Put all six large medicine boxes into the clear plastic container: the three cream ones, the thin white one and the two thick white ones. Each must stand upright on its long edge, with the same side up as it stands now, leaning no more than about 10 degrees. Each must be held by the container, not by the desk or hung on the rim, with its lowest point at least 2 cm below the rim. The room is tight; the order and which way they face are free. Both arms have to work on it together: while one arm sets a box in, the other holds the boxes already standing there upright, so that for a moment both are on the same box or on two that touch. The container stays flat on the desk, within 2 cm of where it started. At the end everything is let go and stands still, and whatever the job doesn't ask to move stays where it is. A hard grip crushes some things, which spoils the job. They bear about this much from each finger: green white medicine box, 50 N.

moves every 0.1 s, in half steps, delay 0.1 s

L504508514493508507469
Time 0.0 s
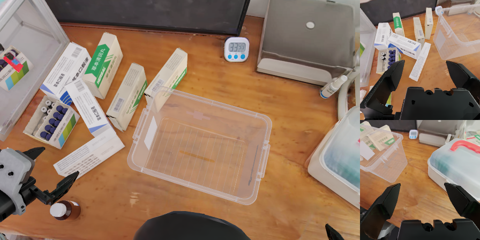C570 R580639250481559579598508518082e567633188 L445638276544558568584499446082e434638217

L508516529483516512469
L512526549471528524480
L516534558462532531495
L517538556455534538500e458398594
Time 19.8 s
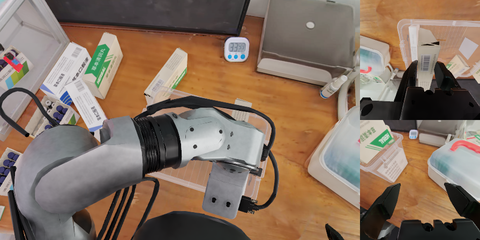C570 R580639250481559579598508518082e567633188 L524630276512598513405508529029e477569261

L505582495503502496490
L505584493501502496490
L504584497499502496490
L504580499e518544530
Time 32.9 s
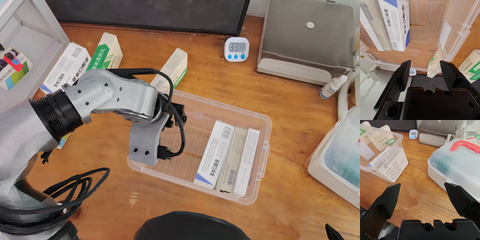C570 R580639250481559579598508518082e567633188 L494637301522595523405515528056e448589268

L400506614540494499500
L399514610538496501500e477534495
L396516611536496501500e484536500
L395520609536498501500
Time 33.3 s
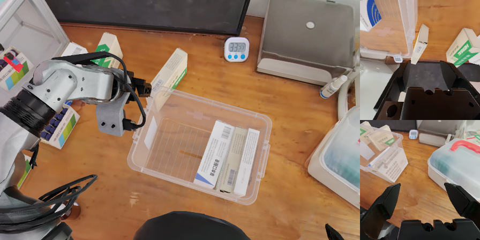C570 R580639250481559579598508518082e567633188 L476641319522588543404511526056e442594266

L393516609539500503500
L394534599537502505500
L395546592535504505500
L418552567527504507500
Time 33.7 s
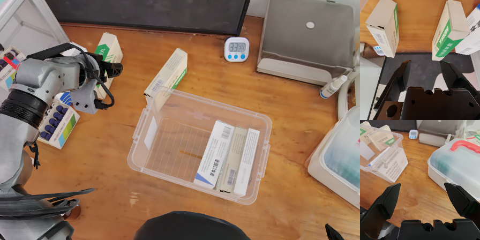C570 R580639250481559579598508518082e567633188 L458647336521578559404506528056e442600267

L442546548523504505500
L467522525515502504500
L486504514508502501500
L493494505
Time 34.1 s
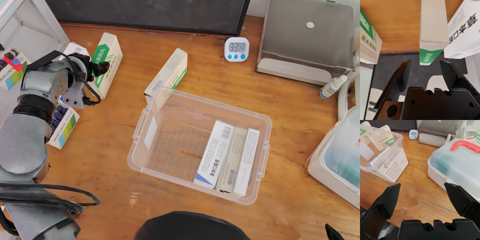C570 R580639250481559579598508518082e567633188 L450656343521572566405501530056e445607270

L494498503
hold
L496498501
hold
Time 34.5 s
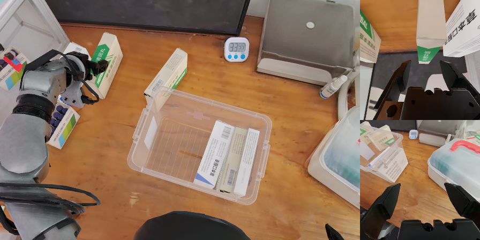C570 R580639250481559579598508518082e567633188 L449655343522571567405501530056e445607270

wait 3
L497510492
L494522485
L496534486
L505536495
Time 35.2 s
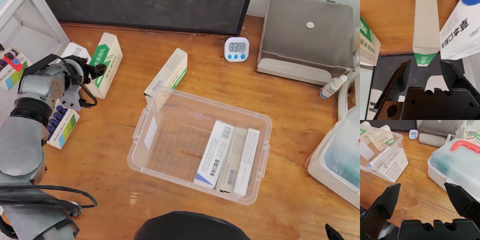C570 R580639250481559579598508518082e567633188 L447658341521572567405499531056e443608269

L508520501
L503506504
L498498502502498498460
L500500500500500498460
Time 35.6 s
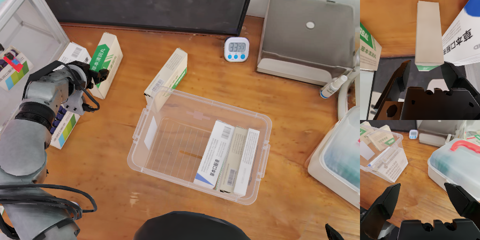C570 R580639250481559579598508518082e567633188 L448661341521571567405499531056e443610269

L500502500500500498460
L500502500500498498470
L500502500500498500470
L502502500500500500470
